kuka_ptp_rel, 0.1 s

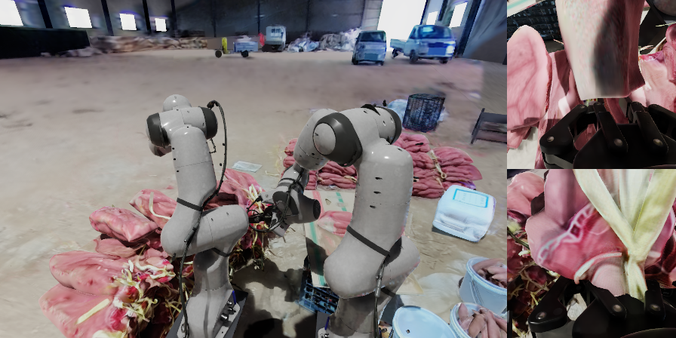R joints 39 7 6 -147 141 143 34, 346 201 179, 28 82 -50, 85 -45 -26, 63. L joints 43 25 -5 -101 -13 94 -25, 436 488 214, -25 -51 -82, -91 40 2, 32. Camera -520 -73 883, 86 25 -45, 28 -96 0

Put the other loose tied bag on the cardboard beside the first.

R: PTP_REL {A1 -0.04, A2 -0.56, A3 -0.01, A4 -0.44, A5 -0.04, A6 0.19, A7 0.15}
R: GRIP(63.1)
L: PTP_REL {A1 -0.03, A2 -0.18, A3 -0.04, A4 -0.03, A5 0.04, A6 -0.35, A7 -0.18}
L: GRIP(33.3)
